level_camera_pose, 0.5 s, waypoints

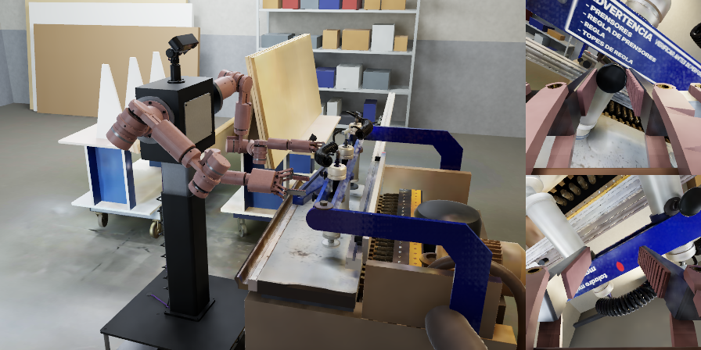R 140 621 1600, 96 1 -27, 24 -50 83, 54. L 304 621 2015, 96 0 -29, -25 -50 -83, 32. Camera 806, 0 34 94, 100 0 0
R535655650596501473524450583054 L576655754596500471475450417032

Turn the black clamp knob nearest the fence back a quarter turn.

R546655675596501473524450583056 L576655754596500471475450417022
